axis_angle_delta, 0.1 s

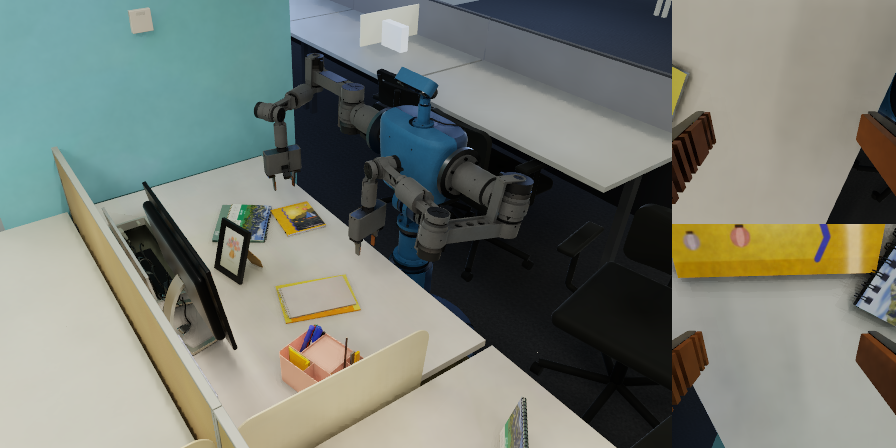R 261 -461 88, -1 1 -100, 98 -18 -1, 68. L 234 29 84, 1 -3 -100, -98 -20 0, 67. Camera 1211 1300 1269, -46 -68 -56, -83 56 0

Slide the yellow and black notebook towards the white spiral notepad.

right position: -0.3 -0.5 0.1; rotation: -0.40 -0.45 0.80 0.7; gripper: 6.8
left position: 0.0 0.0 0.0; gripper: 6.8
